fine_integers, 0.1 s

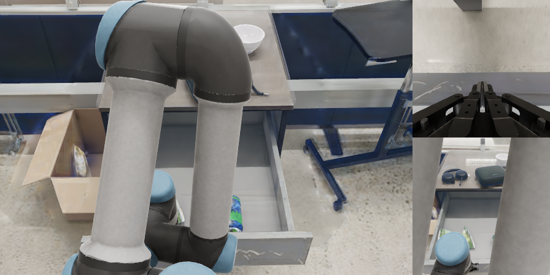R 301 68 -127, 9 -1 -100, 1 100 0, 1. Camera -283 -12 829, 72 -3 -69, -4 -100 0
30107,6759,-12729,219,30466,-69,142

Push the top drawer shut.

30201,6782,-14012,215,30500,-33,0
